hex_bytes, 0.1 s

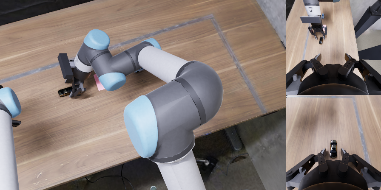R -275 1103 531, -47 87 -17, -34 0 94, 55. L -399 932 369, 47 87 17, 34 0 -94, 85. Camera 1135, 0 91 41, 100 0 0

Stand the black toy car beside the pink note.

80280C7B47FF8147FF000800800800800800800000
